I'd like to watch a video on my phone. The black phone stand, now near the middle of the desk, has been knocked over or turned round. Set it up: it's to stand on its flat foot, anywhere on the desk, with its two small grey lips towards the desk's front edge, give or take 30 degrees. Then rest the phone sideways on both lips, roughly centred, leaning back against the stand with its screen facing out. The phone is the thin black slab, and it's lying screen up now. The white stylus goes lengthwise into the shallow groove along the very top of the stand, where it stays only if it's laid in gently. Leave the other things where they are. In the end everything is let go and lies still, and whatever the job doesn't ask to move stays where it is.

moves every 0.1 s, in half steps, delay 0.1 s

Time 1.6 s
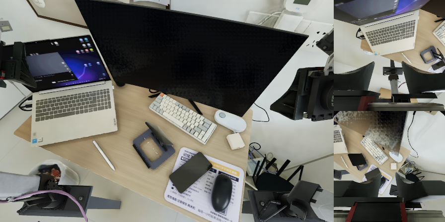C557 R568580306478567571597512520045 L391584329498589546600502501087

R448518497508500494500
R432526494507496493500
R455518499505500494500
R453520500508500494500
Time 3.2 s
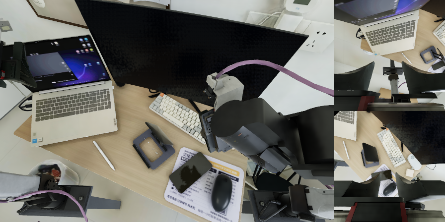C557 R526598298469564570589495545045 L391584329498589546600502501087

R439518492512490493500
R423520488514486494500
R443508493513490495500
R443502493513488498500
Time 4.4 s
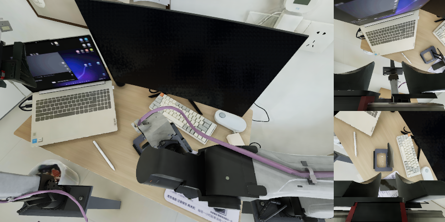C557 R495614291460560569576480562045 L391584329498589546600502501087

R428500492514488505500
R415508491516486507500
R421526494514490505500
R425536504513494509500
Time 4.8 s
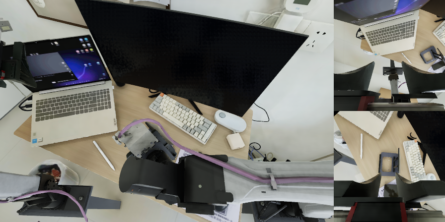C557 R483619290453555569572479566045 L391584329498589546600502501087

R434534509512496514500
R447542516512500517500
R460560523509504517500
R468582528509508514500
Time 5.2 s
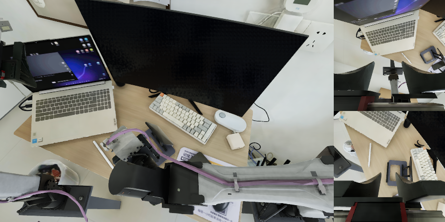C557 R471623291444544570574488566045 L391584329498589546600502501087

R485568522504508504500
R494566527504508504500
R491552533503510511500
R494556536505510510500
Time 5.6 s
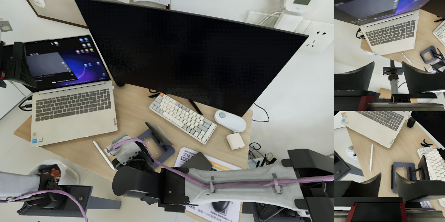C557 R466633293441538572576494565045 L391584329498589546600502501087

R498560531504510504500
R504554525503508503500
R505542524503508503500
R508534524501508501500
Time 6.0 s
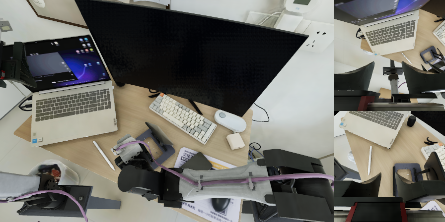C557 R465640295441535573577497563045 L391584329498589546600502501087

R506530522503506500500
R508530521503506500500
R508528518503506500500
R510530518503506497500
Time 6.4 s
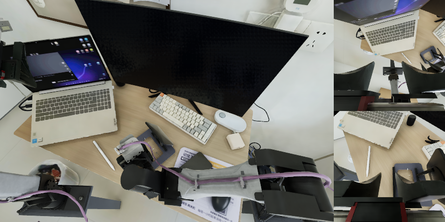C557 R464643297441533574578499563045 L391584329498589546600502501087

R513530518501506496500
R513524518501506496500
R510518515
R509512514
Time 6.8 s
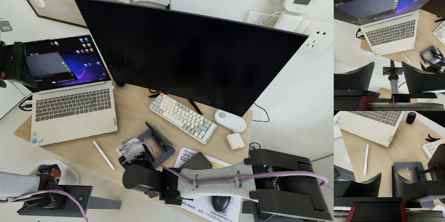C557 R465645297442534574578498562045 L391584329498589546600502501087

R507512512
R507512512
R507512512
R507512512
R507512512
R507512512
R506510511
R504508507
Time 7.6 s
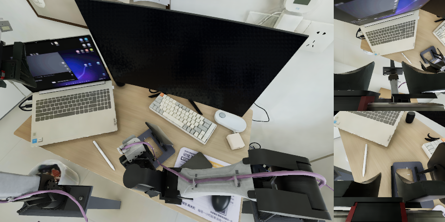C557 R466646299443534575579497561045 L391584329498589546600502501087

R502502504
hold
hold
R504504504
R507508504501498501500
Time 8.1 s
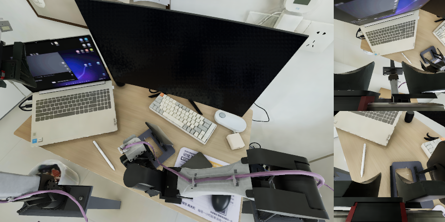C557 R466647299444534575579497561045 L391584329498589546600502501087

R516520507
R521526506500496497500
R516522504500494497500
R507520501499494499500
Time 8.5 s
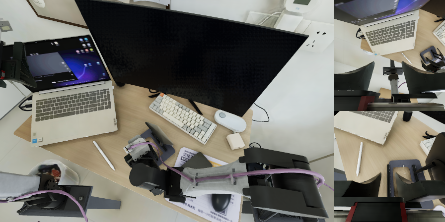C557 R470650301444533576580497560045 L391584329498589546600502501087

R500516497499494499500
R500520494499494499500
R500520494499494499500
R498520496499494499500
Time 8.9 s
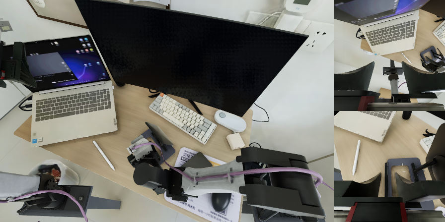C557 R471653301443533576579497561045 L391584329498589546600502501087

R496518496499494499500
R496516496
R496514496
R497518494498494496500
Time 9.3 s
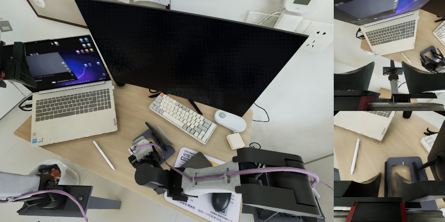C557 R470654301443532576579498561045 L391584329498589546600502501087

R497518494498496496500
R498516496498496496500
R500516494498496496500
R498516493498496496500
R500516494498496496500
R500516494498496496500
R500516494498496496500
R500516494497496494500
R500516494497496494500
R500516494498496496500
R500516494498496496500
R500516494498496496500
R500516494498496496500
R500516494497496494500
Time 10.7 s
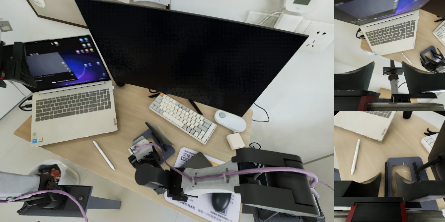C557 R470654301443531576579499561045 L391584329498589546600502501087

R500516494497496494500
R500516494498496496500
R500516494498496496500
R500516494497496494500
R500516494497496494500
R500516494497496494500
R500516494497496494500
R500516494497496494500
R500516494497496494500
R500516494497496494500
R500512494498496496460
R498508496498496496460
R504508498500498494475
R504508498500498494480
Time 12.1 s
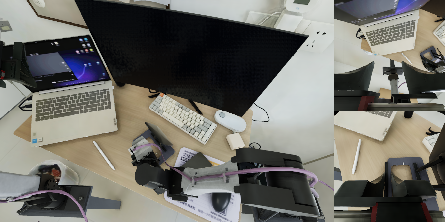C557 R470654301442532575579499562021 L391584329498589546600502501087

R503506497500498497480
R503506500500498497480
R504508498
R504508498
R504508498
R504508498
R504502498
R504496498496498499490
R503482497493494504490
R503466497488492510490
R503452494482490519490
R500440494478490526490
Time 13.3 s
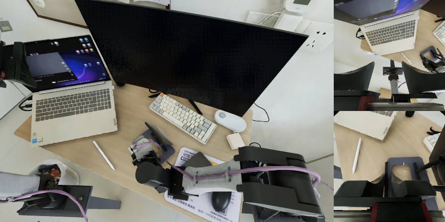C557 R470653300439535571576500565021 L391584329498589546600502501087

R494428495473490535490
R490420493470490541490
R488414492466490545490
R485410489465488546490
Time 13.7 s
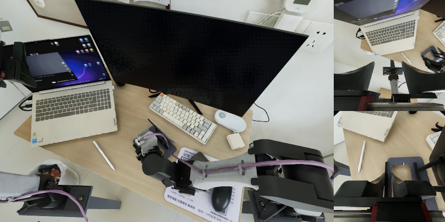C557 R472650301434536566574514566021 L391584329498589546600502501087

R481408485462486549490
R480408481461482551490
R477408475458480551490
R478408471458478551490
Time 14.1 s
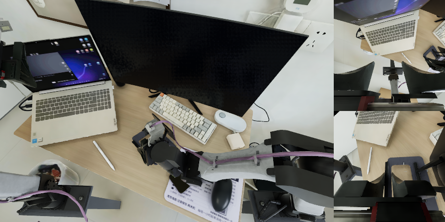C557 R472643302426535557567538564021 L391584329498589546600502501087

R478410465456478550490
R479412464458478548490
R480412462456478547490
R485414464456478547490
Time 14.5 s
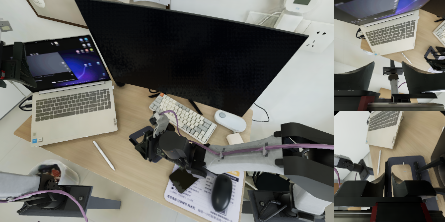C557 R470637301417531546554561558021 L391584329498589546600502501087

R486416465456478544490
R489418465456478544490
R489422465456476541490
R492424465455476540490
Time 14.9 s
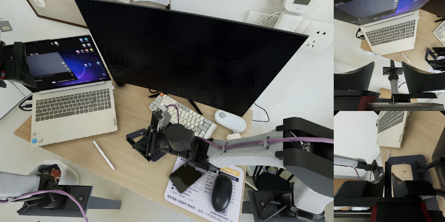C557 R469632300409525534539580546021 L391584329498589546600502501087

R492430468456478538490
R492434471457480537490
R491440475459480535490
R492442479459482532490
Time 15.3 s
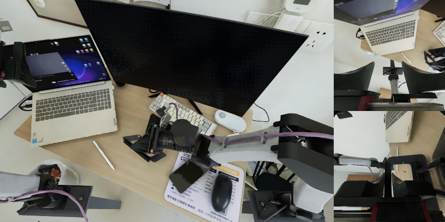C557 R469628298404517522524593529021 L391584329498589546600502501087

R495446482459482532490
R495448482457482531490
R497452480456480530490
R497452480457480528490
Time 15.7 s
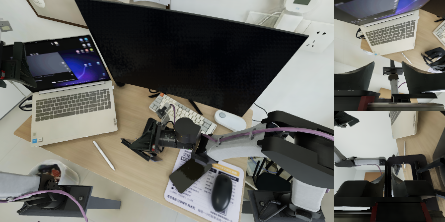C557 R468626297401509514510599509021 L391584329498589546600502501087

R495454482456480527490
R494454480456480527490
R492454482458482524490
R491452483461482524490
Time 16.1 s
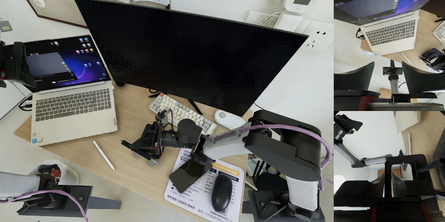C557 R469626296400501507500599487021 L391584329498589546600502501087

R491454486470484521490
R493456488476488516490
R493456490486490515490
R493458490493492513490
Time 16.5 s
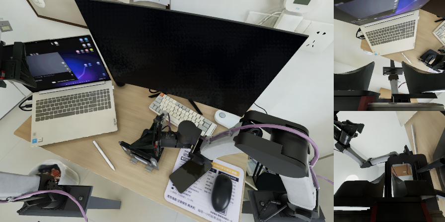C557 R469625295400497503497596473021 L391584329498589546600502501087

R494458492499494513490
R494458492500494511490
R494458492503496511490
R493458493503496511490
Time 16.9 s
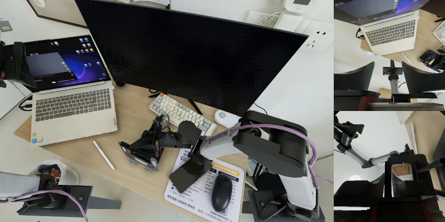C557 R469625295400497502497596471021 L391584329498589546600502501087

R493458493503496511490
R493458493503496511490
R493458493503496511490
R493458493503496511490
R493458493503496511490
R494458495503496511490
R493460499505498510490
R494462500505500510490
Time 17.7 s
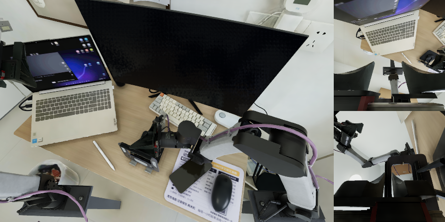C557 R469625294400497501497595470021 L391584329498589546600502501087

R494462503505500510490
R494462503505502510490
R494462503506502511490
R494462503506502511490
R495464506506502511490
R495464506506502511490
R496464504505502510490
R496462504506502511490
R494462503506502511490
R494462503506502511490
R496462504506502511490
R494462500503502511490
R493460496500502511490
R490462490495502514490
R488462483492502517490
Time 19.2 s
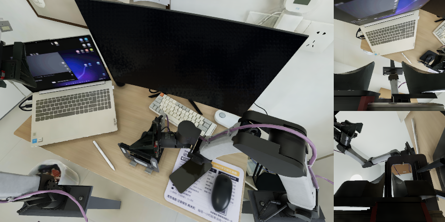C557 R468625294400496500496595468021 L391584329498589546600502501087

R487476482492502514490
R488490489495504511490
R492498500498506511490
R493506507500506508490
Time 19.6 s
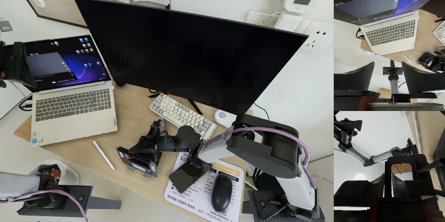C557 R468625291400492498493593464021 L391584329498589546600502501087

R496510513500506506507
R499514518500506503500
R504516523500506500500
R504518523
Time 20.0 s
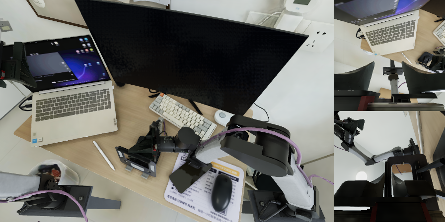C557 R467625291401488498490592463021 L391584329498589546600502501087

R506518525
R508520527501506499500
R509522528503506497500
R508522524503506497500
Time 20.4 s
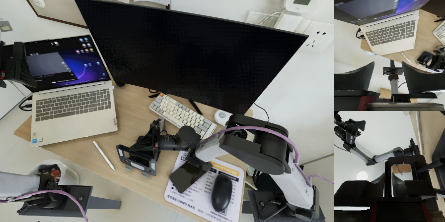C557 R468626293401487498489592463021 L391584329498589546600502501087

R506520522503506497500
R506520520503504497500
R505520515503504497500
R505518513503504497500
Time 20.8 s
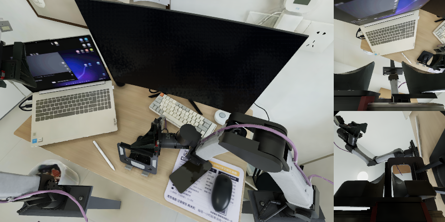C557 R469626296401487499488592463021 L391584329498589546600502501087

R502518507503504497516
R502518507503504497516
R500516506503504497510
R500510506
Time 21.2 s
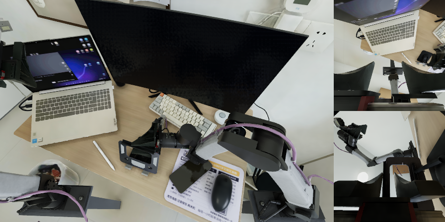C557 R469628296401488500489592462036 L391584329498589546600502501087

R500508506
R502506507
R502506507
R502506504
R502506504
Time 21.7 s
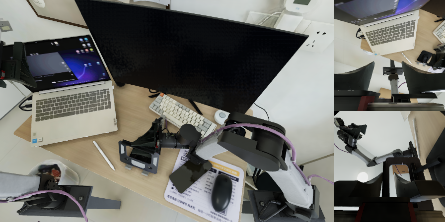C557 R469628296401488500489592463036 L391584329498589546600502501087

R502506504
R502506504
R502506504
R502506504
R502506504
R502506504
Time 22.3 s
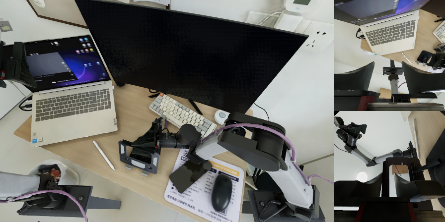C557 R469628296401488500489593464036 L391584329498589546600502501087

R502504504
R502504504
R502504504
R502504504
R502504504
R502504504
R502502504
R502504504
R501502501
hold
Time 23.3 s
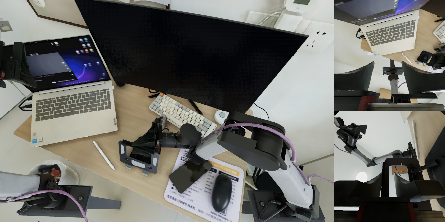C557 R469628297401488500489593464036 L391584329498589546600502501087

hold
R500500500501500499512 L507502501500504500500
R500500500506500497512 L516504501500508500500
R501498501511500494507 L534508502499516501500
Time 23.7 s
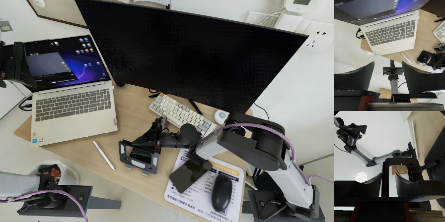C557 R469629297401489500490593465048 L391584329498589546600502501087

R503492500518500492500 L554514501497526500500
R504484501525498491500 L571518503499534501500
R506482503529498489500 L581518502499540501500
R508480500527498492500 L564512499500532503500
